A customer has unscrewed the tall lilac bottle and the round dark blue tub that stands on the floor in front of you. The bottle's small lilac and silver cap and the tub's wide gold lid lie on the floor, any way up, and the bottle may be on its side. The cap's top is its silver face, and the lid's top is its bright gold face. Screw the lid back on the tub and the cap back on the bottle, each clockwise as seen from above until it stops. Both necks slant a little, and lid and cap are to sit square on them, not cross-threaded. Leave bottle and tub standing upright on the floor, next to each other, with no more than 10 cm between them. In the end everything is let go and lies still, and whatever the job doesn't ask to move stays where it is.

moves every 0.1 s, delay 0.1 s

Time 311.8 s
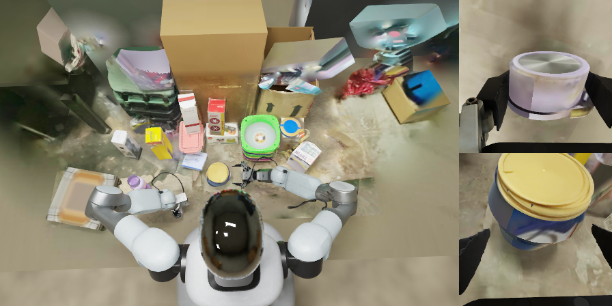C570 R491864350417553518502471596091e603760294 L412894307498600500533501405065e373741287

L510486500500481499490
L513491498500474499490
L512493497500468500490e496505490
L515493498500465500490e498507491
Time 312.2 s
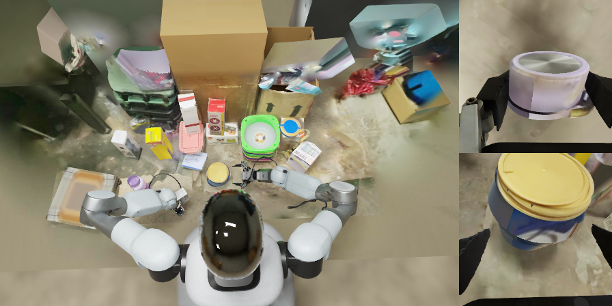C570 R491864350417553518502471596091e603760294 L416889307498600500566501424065e370740282

L517493500500464500490
L519494500500463499490
L519495500500462499490
L520496501500462500490
